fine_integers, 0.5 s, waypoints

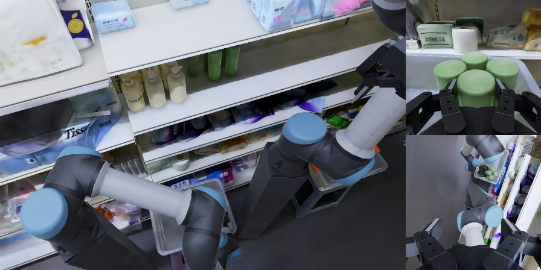R -196 -268 602, 10 -2 -99, 96 27 9, 85. L 69 -115 -506, 95 6 -31, 6 -100 0, 51. Camera -327 66 939, 49 -17 -85, -34 -94 0
-19562,-26778,60181,18446,24238,655,8496,6866,-11507,-50647,-25130,-747,-18206,5096

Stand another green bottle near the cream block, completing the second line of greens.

-19564,-26768,60196,18459,24247,661,8500,6852,-11677,-32697,-26587,3908,-19328,1096
